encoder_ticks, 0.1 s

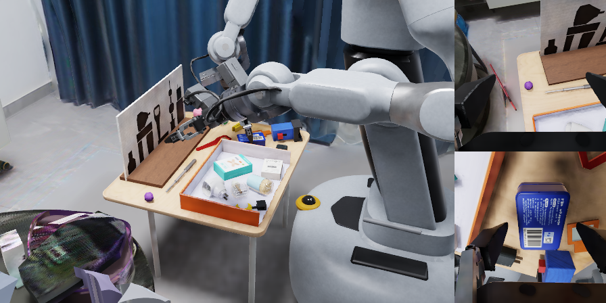R joints 15 82 -116 67 142 -40 21, 357 -125 39, -22 -13 -97, 49 -87 0, 78. L joints 90 -69 -24 -116 -14 27 -5, 420 223 213, 81 -11 -57, -16 -99 -3, 98. Camera -54 1102 756, 32 -80 -51, -93 -36 -1
2215,2983,729,2813,3662,1595,2285,78,3075,1263,1773,730,1892,2358,1996,98

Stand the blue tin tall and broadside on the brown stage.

2200,2986,727,2799,3654,1598,2278,78,3075,1263,1773,730,1892,2358,1996,98
